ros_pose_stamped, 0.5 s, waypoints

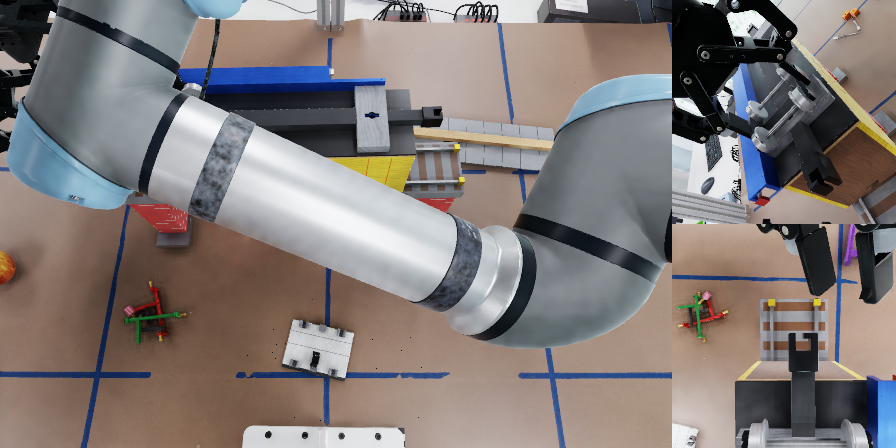R 507 181 345, -1 0 -100, 100 1 -1, 76. L 528 306 347, 32 -77 -56, -66 24 -71, 36. Camera 188 -17 806, 35 -1 -94, -1 -100 1
right_pose: {position: {x: 0.5066, y: 0.1813, z: 0.3453}, orientation: {x: -0.702, y: -0.712, z: 0.001, w: 0.004}}
right_gripper: {position: 0.0765}
left_pose: {position: {x: 0.5276, y: 0.3060, z: 0.3468}, orientation: {x: 0.399, y: -0.786, z: 0.470, w: 0.034}}
left_gripper: {position: 0.0358}

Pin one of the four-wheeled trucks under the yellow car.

right_pose: {position: {x: 0.5063, y: 0.1813, z: 0.3453}, orientation: {x: -0.702, y: -0.712, z: 0.002, w: 0.005}}
right_gripper: {position: 0.0876}
left_pose: {position: {x: 0.5276, y: 0.3060, z: 0.3468}, orientation: {x: 0.399, y: -0.786, z: 0.471, w: 0.034}}
left_gripper: {position: 0.0355}
